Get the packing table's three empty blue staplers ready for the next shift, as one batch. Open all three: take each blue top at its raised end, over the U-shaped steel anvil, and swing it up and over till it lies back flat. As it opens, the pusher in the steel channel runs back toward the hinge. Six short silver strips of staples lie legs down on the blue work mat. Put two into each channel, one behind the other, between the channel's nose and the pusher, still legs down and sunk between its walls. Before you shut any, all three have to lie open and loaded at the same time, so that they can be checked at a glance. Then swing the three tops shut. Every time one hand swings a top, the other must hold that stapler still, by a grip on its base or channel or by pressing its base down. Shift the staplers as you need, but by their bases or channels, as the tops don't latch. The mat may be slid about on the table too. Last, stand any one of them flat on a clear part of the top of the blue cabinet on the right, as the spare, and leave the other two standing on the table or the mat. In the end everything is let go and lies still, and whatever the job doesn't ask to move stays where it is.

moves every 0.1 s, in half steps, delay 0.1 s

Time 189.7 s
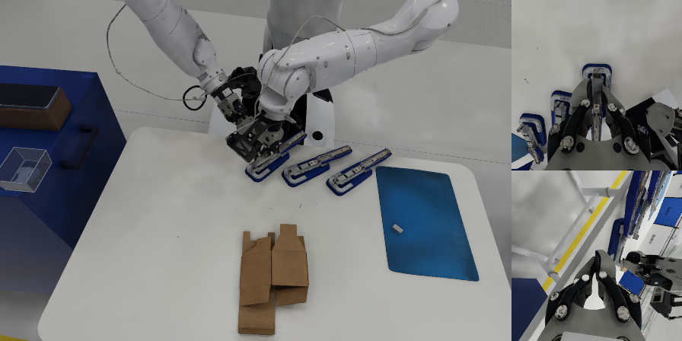C554 R503677416557563448547423458000e435566434 L508673386480596480431501572010e594591419

L504506502
L504504502
L504504502
L504504502
L504504502
L504504502
L502504502
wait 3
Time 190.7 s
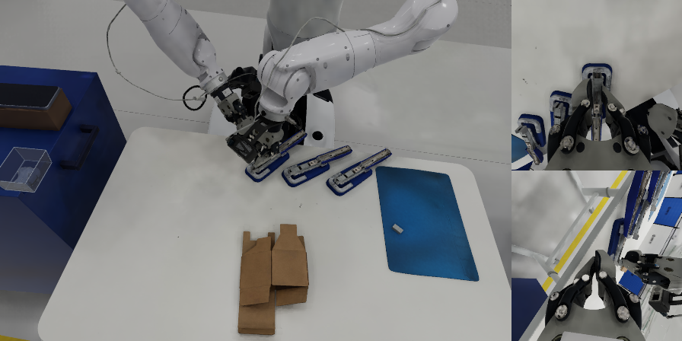C554 R503677416557563448547423458000e435566434 L509674386480596480431501572010e594591420

hold
L500494500
L500488500
L500482498
L500478496
L499482494
L499488492
L499492492
